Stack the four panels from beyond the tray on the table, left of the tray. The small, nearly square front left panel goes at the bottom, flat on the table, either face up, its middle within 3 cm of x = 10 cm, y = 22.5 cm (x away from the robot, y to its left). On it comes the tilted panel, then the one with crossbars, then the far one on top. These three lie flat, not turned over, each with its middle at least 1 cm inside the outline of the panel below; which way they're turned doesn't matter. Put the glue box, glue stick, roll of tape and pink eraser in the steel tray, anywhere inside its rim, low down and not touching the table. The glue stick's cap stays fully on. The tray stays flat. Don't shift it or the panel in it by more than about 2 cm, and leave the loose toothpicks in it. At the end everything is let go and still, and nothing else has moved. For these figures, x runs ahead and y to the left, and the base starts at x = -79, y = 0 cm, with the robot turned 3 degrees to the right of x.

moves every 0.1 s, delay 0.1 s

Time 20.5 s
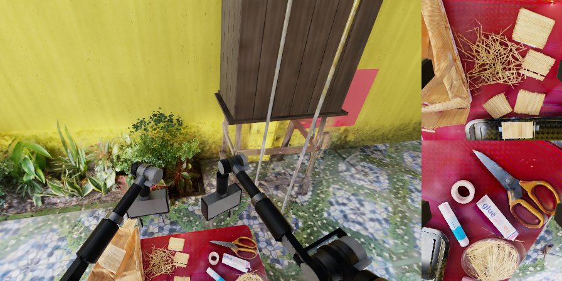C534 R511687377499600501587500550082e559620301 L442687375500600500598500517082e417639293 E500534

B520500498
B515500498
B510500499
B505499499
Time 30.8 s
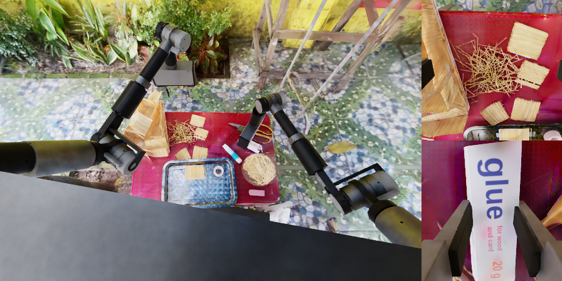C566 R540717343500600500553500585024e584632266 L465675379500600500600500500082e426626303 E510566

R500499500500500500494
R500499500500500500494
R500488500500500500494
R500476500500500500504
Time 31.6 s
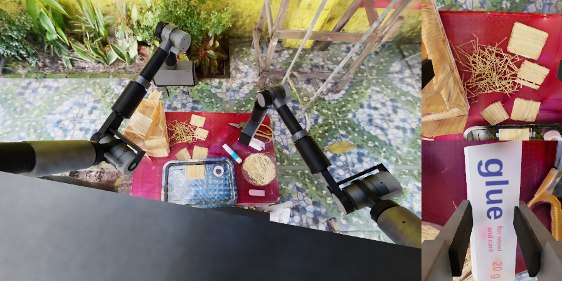C566 R539706343500600500552500585024e586631266 L465675379500600500600500500082e426626303 E510566

Re505499502
hold
hold
hold
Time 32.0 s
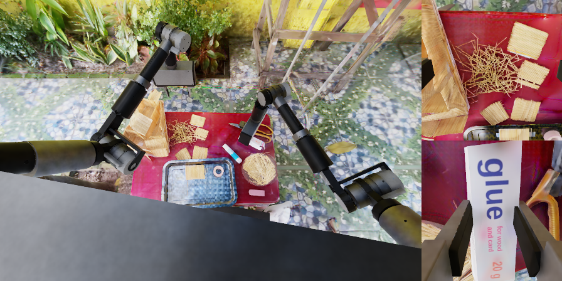C566 R540706343500600500552500585024e586632266 L465675379500600500600500500082e426626303 E510566

R491500491500498500500
R483500482500496500500
R469499468500493500500
R460499459500490500500
R457500455500488501500
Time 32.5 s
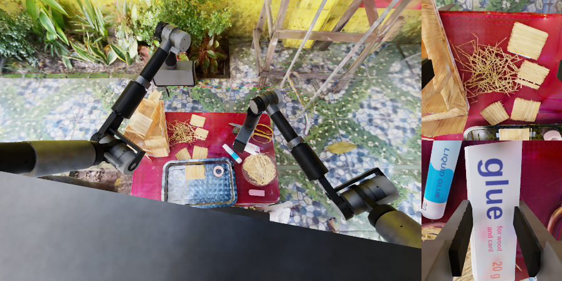C566 R530705333500600500546500589024e584634262 L465675379500600500600500500082e426626303 E510566

R456499454500487501500
R456499453500486500500
R455499453500485500500
R455499454500485500500e484502488
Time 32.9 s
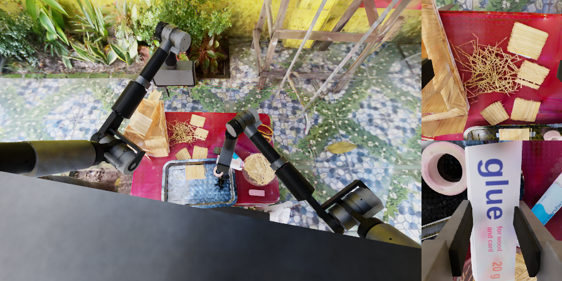C566 R512705313500600500527500596024e577638253 L465675379500600500600500500082e426626303 E510566

R454498453500485500500e482501488
R455498453500486500500
R455499452500487500500
R460504458500490500500
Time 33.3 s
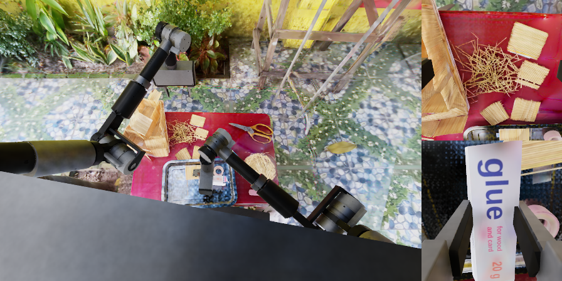C566 R493705293500600500506500600024e568639247 L465675379500600500600500500082e426626303 E510566

R465509464499492501500
R479518478499495500500e481500477
R493525492e487501479
R497520494
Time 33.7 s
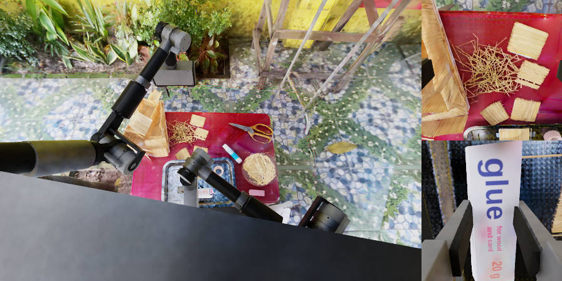C566 R481712282500600500496500600024e559638239 L465675379500600500600500500082e426626303 E510566

R499512497
R500506499500500500514
R501503500500500500512e497501491
Re497501492
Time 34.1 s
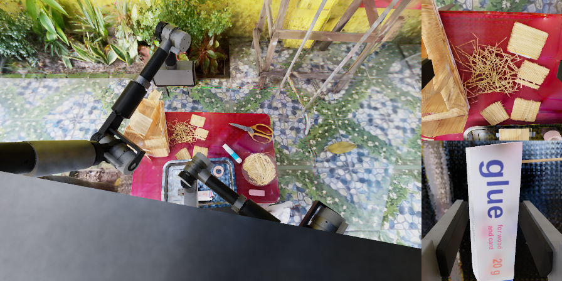C566 R481715281500600500496500600034e558639237 L465675379500600500600500500082e426626303 E510566

R499500498
hold
hold
R500489500
R500477499500501500500
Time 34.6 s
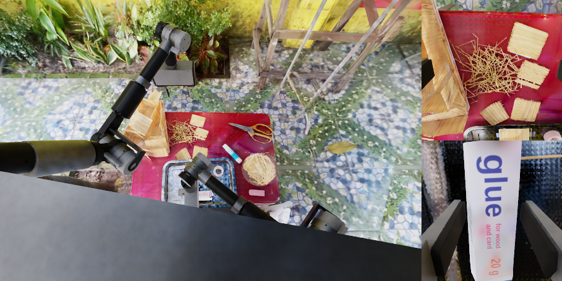C566 R481714281501600500496500600036e558639236 L465675379500600500600500500082e426626303 E510566

R504471507501506501500
R510470515501510501500
R523480531500516500500
R533489544500521500500
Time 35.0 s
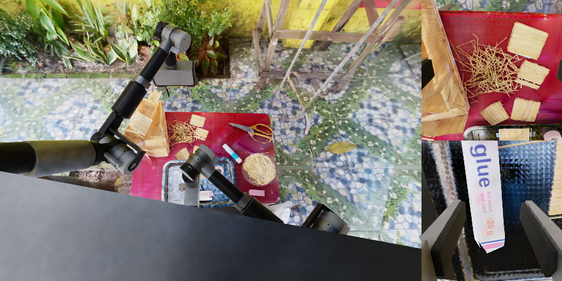C566 R484704285499600500508500600036e559639237 L465675379500600500600500500082e426626303 E510566

R539495550500524500500
R539498551500526500500
R539499551500527500500e518495528
R539499551500527500500e519493530
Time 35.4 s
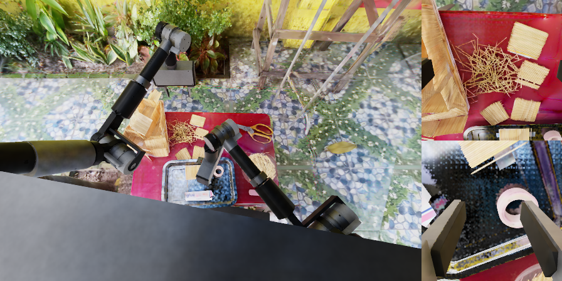C566 R500702306499600500544501590036e564638245 L465675379500600500600500500082e426626303 E510566

R540501552501523499500
R538502550500521500500
R528509536500515500500
R519517524500509500500
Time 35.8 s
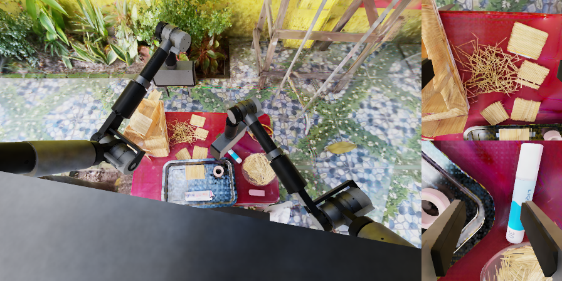C566 R516703327499600501572500570036e570635255 L465675379500600500600500500082e426626303 E510566

R509517511500504500500e509496511
R502513503e508498507
R503508501
R501502500
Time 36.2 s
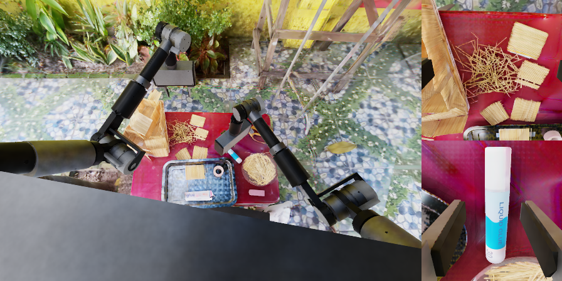C566 R519709331499600500575501566036e573633259 L465675379500600500600500500082e426626303 E510566

hold
hold
R502507500
R504515500500502500500
R504516500
